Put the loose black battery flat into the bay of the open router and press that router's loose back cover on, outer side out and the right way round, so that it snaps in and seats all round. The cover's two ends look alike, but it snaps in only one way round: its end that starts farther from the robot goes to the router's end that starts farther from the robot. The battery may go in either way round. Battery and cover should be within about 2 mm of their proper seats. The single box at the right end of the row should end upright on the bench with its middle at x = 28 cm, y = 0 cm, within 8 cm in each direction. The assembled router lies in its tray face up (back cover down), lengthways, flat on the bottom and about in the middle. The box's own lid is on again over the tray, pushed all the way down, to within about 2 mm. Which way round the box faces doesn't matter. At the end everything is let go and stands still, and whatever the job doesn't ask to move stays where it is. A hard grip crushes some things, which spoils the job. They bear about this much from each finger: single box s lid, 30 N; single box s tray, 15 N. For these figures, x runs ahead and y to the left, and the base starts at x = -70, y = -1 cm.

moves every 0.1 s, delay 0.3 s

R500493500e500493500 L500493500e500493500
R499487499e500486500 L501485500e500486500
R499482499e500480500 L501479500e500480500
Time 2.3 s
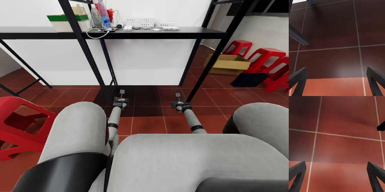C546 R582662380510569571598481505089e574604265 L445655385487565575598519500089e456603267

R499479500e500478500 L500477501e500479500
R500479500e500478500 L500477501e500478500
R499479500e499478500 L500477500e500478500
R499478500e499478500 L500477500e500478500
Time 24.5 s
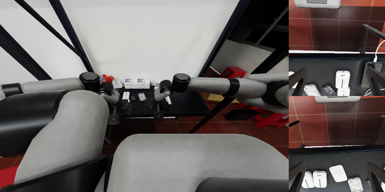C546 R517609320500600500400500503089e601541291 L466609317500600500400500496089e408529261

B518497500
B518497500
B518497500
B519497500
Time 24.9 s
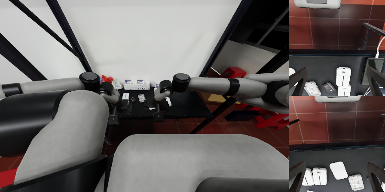C546 R517610317500600500400500503089e602542288 L466610313500600500400500495089e409530257

B519497500
B519497500
B519497500
B519497500
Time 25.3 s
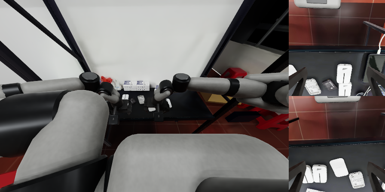C546 R515607318500600500400500504089e600539289 L464607315500600500400500496089e406527259

B519497500
B519498500
B519498500
B518498500
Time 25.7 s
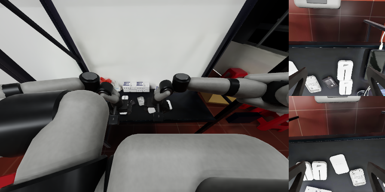C546 R518607318500600500400500503089e603539290 L467608314500600500400500495089e410527258

B518497500
B518497500
B519497500
B519497500
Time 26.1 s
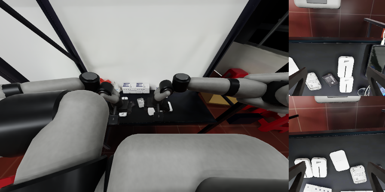C546 R517606320500600500400500502089e602538293 L466607316500600500400500494089e409526259

B519497500
B519497500
B519497500
B519497500
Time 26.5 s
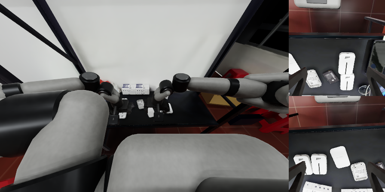C546 R518607318500600500400500501089e604539291 L467608314500600500400500494089e411527257

B519497500
B518497500
B518497500
B518497500
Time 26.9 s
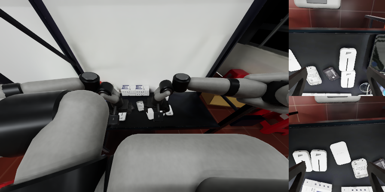C545 R519606321500600500400500503089e604538293 L468606318500600500400500495089e410526261

B519497500
B519497500
B519497500
B519497500
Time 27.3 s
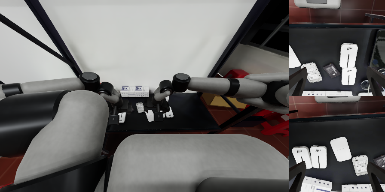C545 R514605316500600500400500503089e599537288 L463606313500600500400500495089e405525257

B519497500
B519497500
B519497500
B518497500
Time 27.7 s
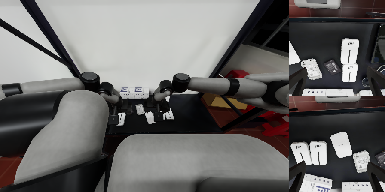C545 R517606320500600500400500503089e602538292 L467607317500600500400500495089e409526260

B518497500
B518498500
B514498500
B509498500
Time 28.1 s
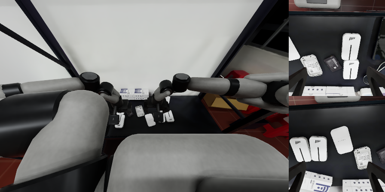C545 R515604316500600500400500502089e600536288 L464605312500600500400500495089e407524256

hold
hold
hold
hold
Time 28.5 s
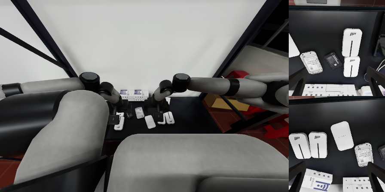C546 R516606319500600500400500501089e601539292 L466607315500600500400500494089e409527258

R496521507500493500483 L501514515500492500467
R491542515500487499483 L503529530500485500467
R489554517499485499492 L506540537499480499481
R485552513498483501500e472528517 L508540537500480499500
R486547511499485501500e473525513 L508539535500480498500e516548516
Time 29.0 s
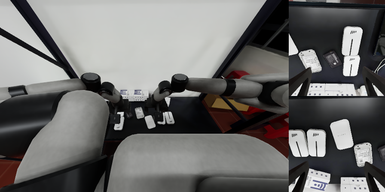C546 R516611322500600501400500496075e599541293 L465610318498600501401499489066e409533259

R489543510500488500500 L507538534500481498500e518537517
R491536503499492501500 L505533532501485499500
R493531501499496501500 L505528531502487499500
R496517499 L504528517500492500500
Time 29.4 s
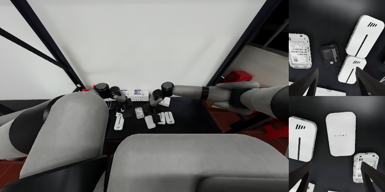C546 R512632329501600501403501476071e590552299 L467627332499600499407499462055e413557265

R498506498 L502528506499495500500e509509507
R498499499 L501518498e503500504
R498498499 L498505501
R499499499 L496497506
